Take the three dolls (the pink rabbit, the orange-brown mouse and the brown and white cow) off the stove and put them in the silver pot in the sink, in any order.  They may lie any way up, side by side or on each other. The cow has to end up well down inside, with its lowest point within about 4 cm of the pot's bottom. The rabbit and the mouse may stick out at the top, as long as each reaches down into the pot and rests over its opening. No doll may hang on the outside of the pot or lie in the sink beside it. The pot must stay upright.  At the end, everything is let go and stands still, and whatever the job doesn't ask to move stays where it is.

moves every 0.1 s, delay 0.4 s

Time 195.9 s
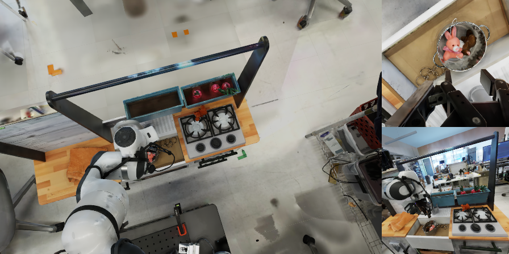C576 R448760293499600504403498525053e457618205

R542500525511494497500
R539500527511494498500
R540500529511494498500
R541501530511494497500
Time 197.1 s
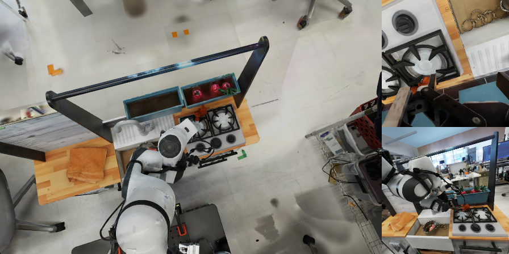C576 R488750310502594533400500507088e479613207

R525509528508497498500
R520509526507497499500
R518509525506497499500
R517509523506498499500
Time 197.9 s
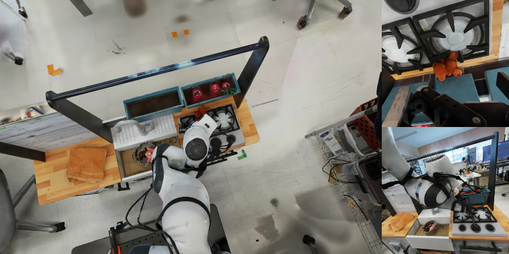C576 R506749321501588547400502498088e495620208

R511509515503499499500
R512509515503499499500
R512509514503500499500
R510510513
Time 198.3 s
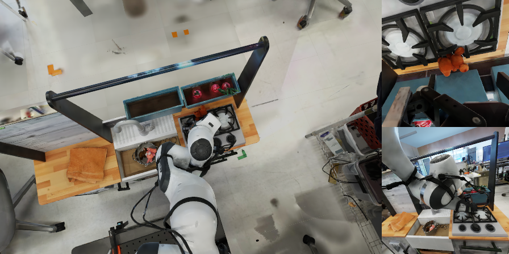C576 R509748323500587550400503496088e499622208

R507510512
R505510511
R504510510
R505510510
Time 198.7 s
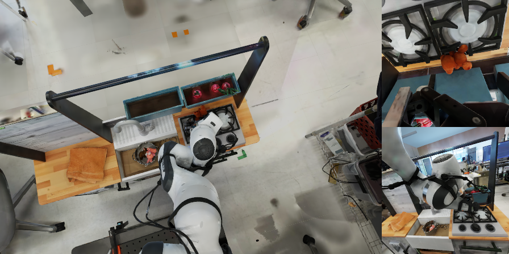C576 R510748324500586551400503495088e500622208

R505509509
R505505509
R504501507
R503498504
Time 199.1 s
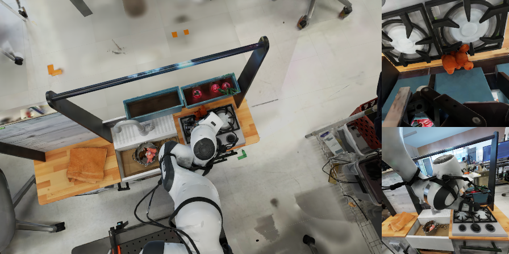C576 R511748325500586551400503495088e500623208

R501497501
R500497499
R500499497
R500499497
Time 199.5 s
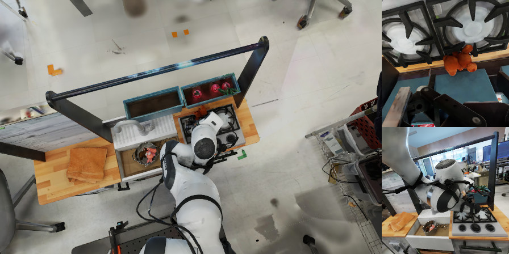C576 R512751327501585552400504496088e501627209

R500499497
R499499497
R499499497
R499499497
R499499497
R499499497
R498502499501501500500
R498505500502502500500
R496513505505504499500
R496521511508507498500
R495530516510508498500
R495534521510508498500
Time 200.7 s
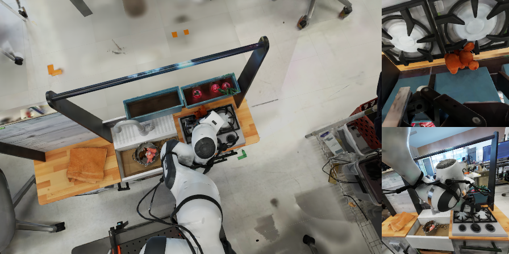C576 R512751328501585553400504496088e500628210

R497528521509506498500
R501524524507505499500
R504520524505504500500
R506517524504503500500
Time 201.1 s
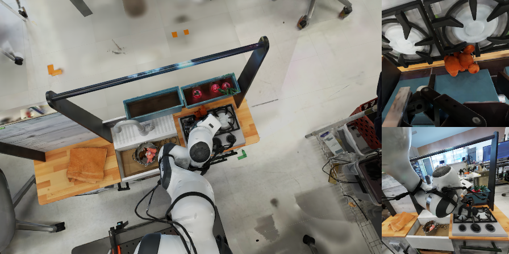C576 R511755328505582557400506500088e497632211

R506516521503503501500
R504517518502502501500
R503516516502502501500
R502515514
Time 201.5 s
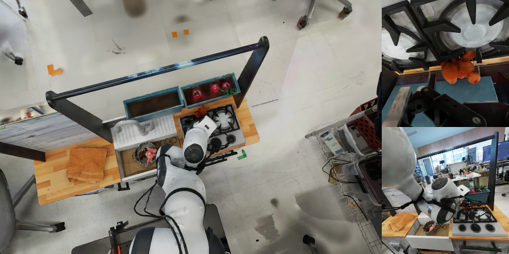C576 R510761331508580560400508503088e494641213

R501514513
R501514513
R501513512
R501511510501502502460
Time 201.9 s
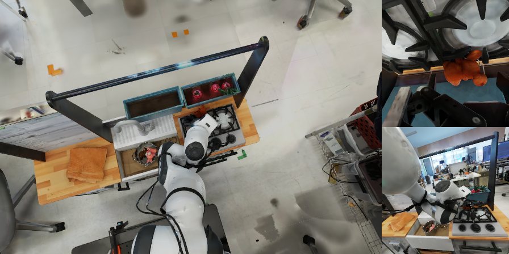C576 R511764335509579561400508503088e493648213

R501509508501502502460
R501508506501502502460
R501507505501502502460
R501507504500502502460
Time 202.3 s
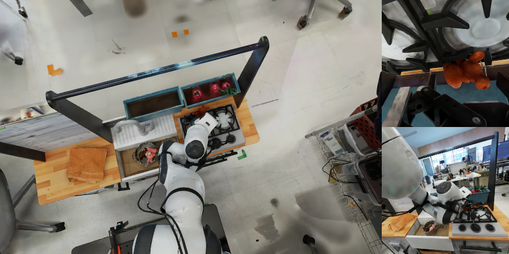C576 R511766337509578562400508503088e493651212

R500506504501502501460
R500503504501502501460
R499501503501501500464
R500500502500500500473
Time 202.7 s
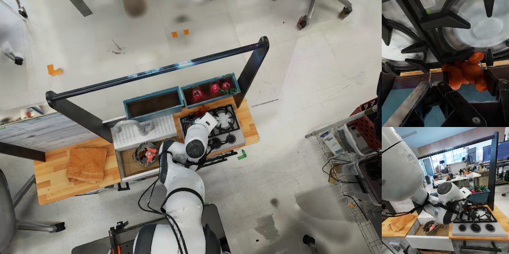C576 R511767338509578562400508504051e493654212

R500501500499500500482
R500502498499500500483
R501502498499500499483
R500501498499500499483
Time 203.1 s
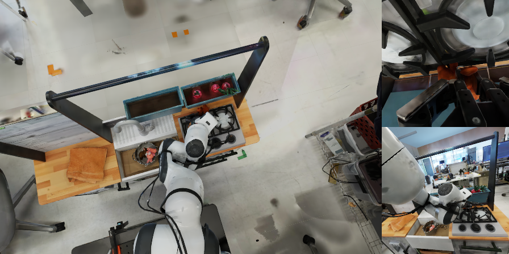C576 R511768339509578562400507506018e492656212

R500501498
R500501498
R501501498
R501501498
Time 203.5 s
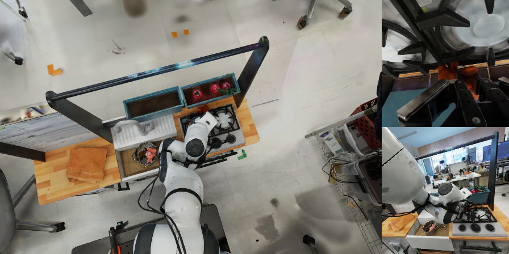C576 R511768340509578562400507506017e492656212

R500501498
R500501498
R500501498
R500501498
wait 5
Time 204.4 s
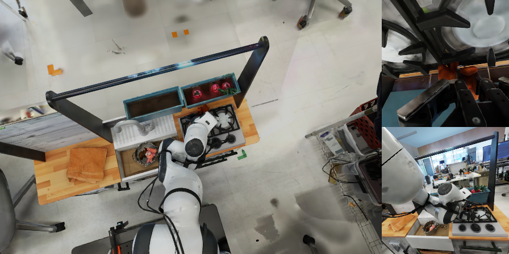C576 R511768340509578562400507506017e492656212

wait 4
R499496496
R499492493
R498481486
R497471480
R491457470500501501490
R485444464500502502490
R474450462498505503484
R464461461496508504484
R457471464495510504484
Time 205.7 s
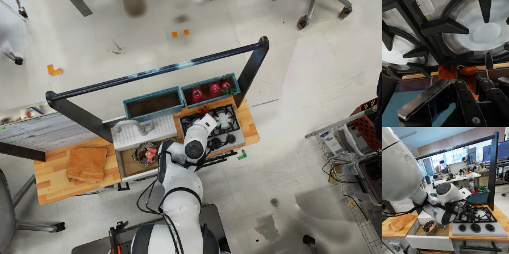C576 R512767336510579561401508506016e491650213

R454482468495512504490
R455489472495513504490
R457493475494513504490
R458495479494513504490
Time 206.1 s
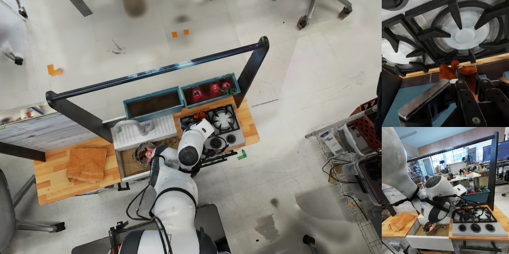C576 R507759328510581558401505510016e489636213

R457495481494512504490
R456496483495512504490
R455497483495512505490
R454498484495512505490
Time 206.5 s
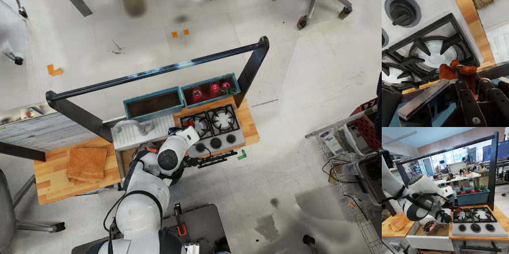C576 R494759317514585551403502523016e472628211

R454500484495512505490
R453501485495512505490
R452503485495512504490
R452505486495512504490
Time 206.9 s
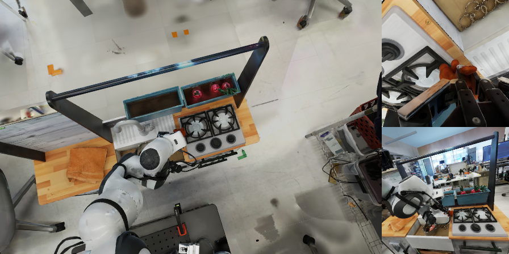C576 R481761308517590540408500539015e454627206

R452507487495511504490
R452508487496511504490
R455508490496510504490
R463506496498507503490
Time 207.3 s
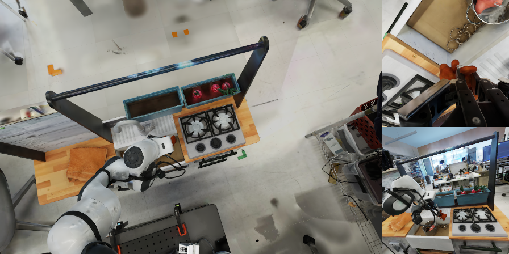C576 R470762301518593531414499550015e443626201

R467505499498505503490
R470505502499504503490
R471505504499504503490
R472504506500503503490
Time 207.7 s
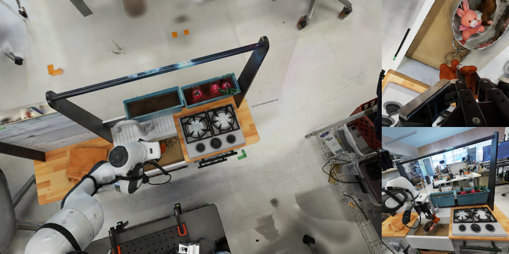C576 R457765293518596521423501563015e434627195

R473504508500501503490
R474504509500500503490
R478503511
R478503511501499502490
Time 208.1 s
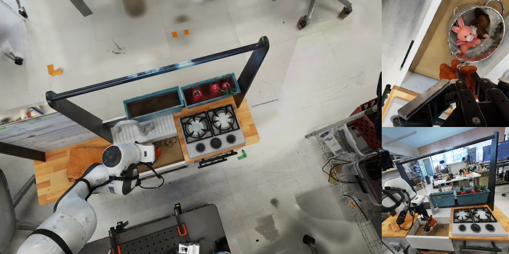C576 R452766289518597516428502569015e431627193

R478503511501499502490
R477504510501500502490
R477503510
R479503512
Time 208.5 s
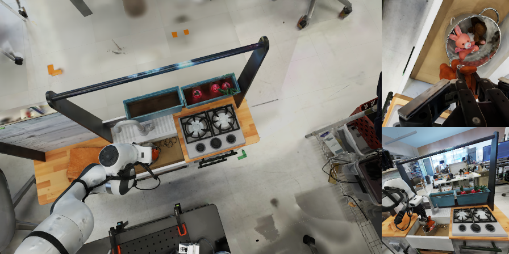C576 R449767287517598514430502571015e430627192

R482502513502497502490
R483502513502497502490
R484501514502497502490
R484501514502497501490
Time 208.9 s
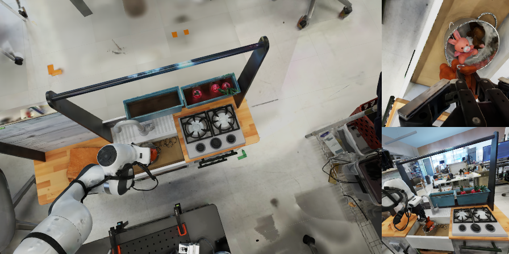C576 R447768286516598512432502573015e429627192

R486502512501497501490
R490502508
R495502505
R499501502
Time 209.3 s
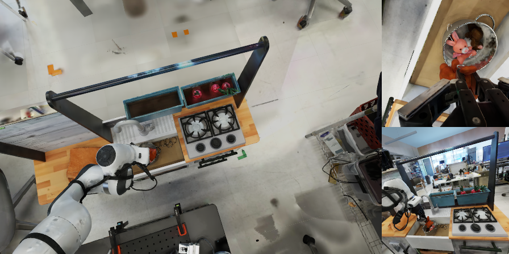C576 R446768287516598513432501573015e429628192

hold
R502499500
R502498499
R501498499
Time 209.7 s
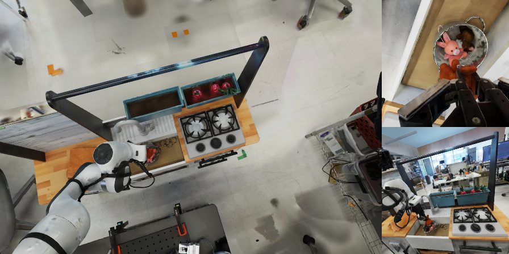C576 R442768289515598514430500572015e429629192

hold
hold
hold
hold
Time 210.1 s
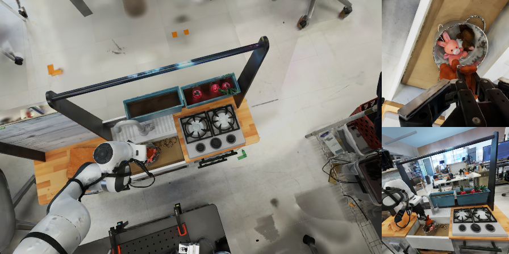C576 R443768290515598514430501572015e429630192

hold
R498503498
R497507498
R493519497
R490529497
R491528499
R492531502
R494530504
R494529506503502501490
R495524507503502501490
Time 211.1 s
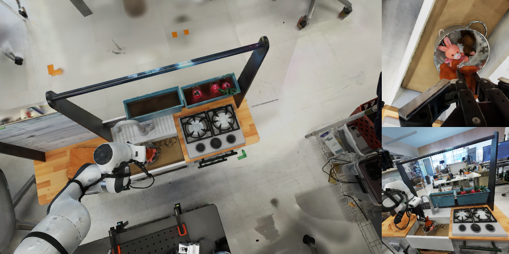C576 R441771288515598513430501571015e428631192

R496521508503502500490
R497518508503503500490
R497517507503503500490
R498517506503503500490
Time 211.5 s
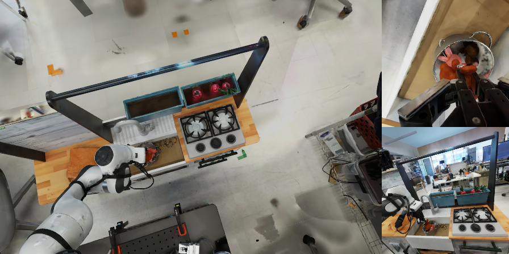C576 R439779286515598511429503570015e428637193

R498517506503502501490
R498517506503502501490
R499515506503502501490
R499512506503502500490
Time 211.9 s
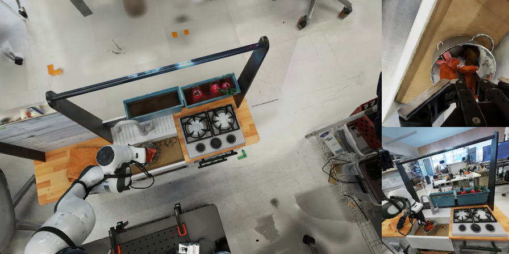C576 R439782287515598512429503570015e428640193

R499509506504502500490
R498507506504502500490
R498506505503502500490
R498506505503503500490
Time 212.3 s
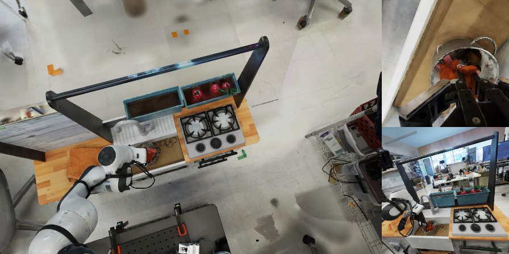C576 R439785287515598511429503570015e429643194

R498506504503503500490
R499506504503502500490
R500505502
R500503502
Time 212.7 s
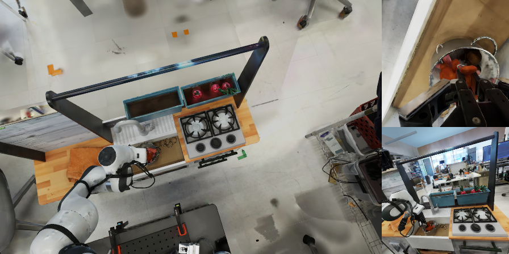C576 R439786287515598512429502570015e429644194

R501500501
R500498501
R500498500
hold
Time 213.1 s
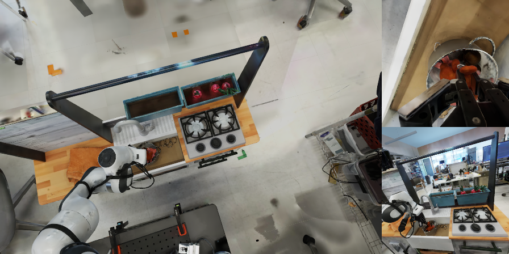C576 R438788288515598514430500572015e429645194

hold
R500498499
R500498499
R500498499
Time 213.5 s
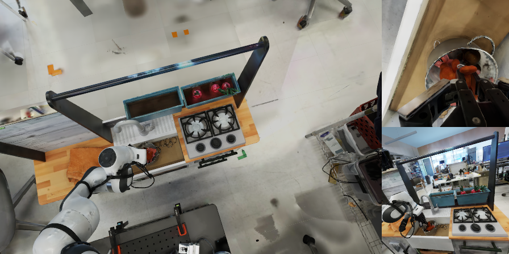C576 R439788289515598515430500572015e429646194

hold
hold
R500498499499500500537
R500498499499500500537
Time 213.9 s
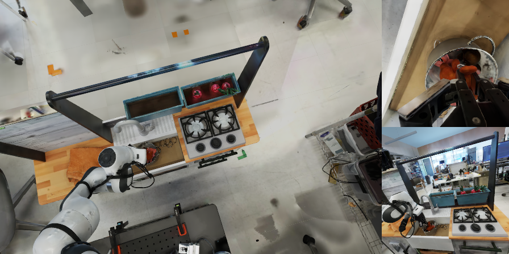C576 R439788289515598515430500571015e429646194

R500499499499500500536
R500499498499500500527
R500499498499500500518
R500500498499500500509
R500500498
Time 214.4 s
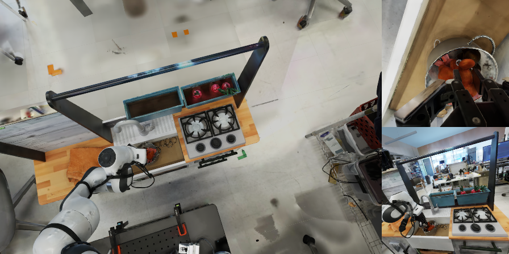C576 R439788289515598515430500571025e429646194

R500500498
hold
hold
hold
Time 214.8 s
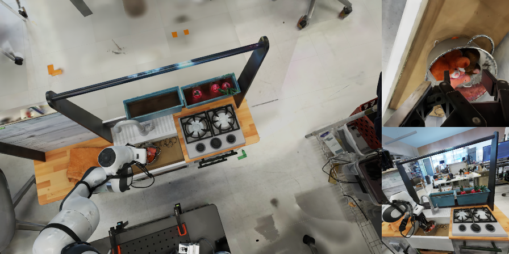C576 R439787289515598515430500571052e430646194

hold
hold
hold
hold
